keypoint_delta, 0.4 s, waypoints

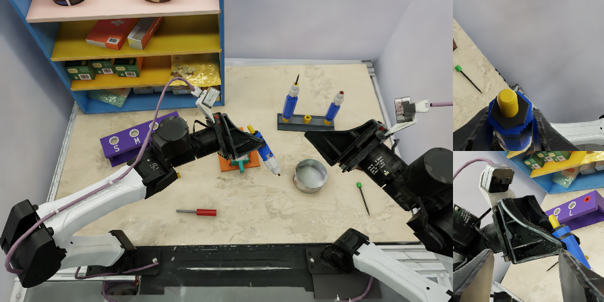R 173 509 320, -62 -3 79, 54 70 46, 45. L 69 623 375, 92 -1 40, 25 -78 -58, 26. Camera 949, 0 87 49, 100 0 0

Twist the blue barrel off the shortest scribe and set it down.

R481524509449504414441471464 L454484487506569451520518432
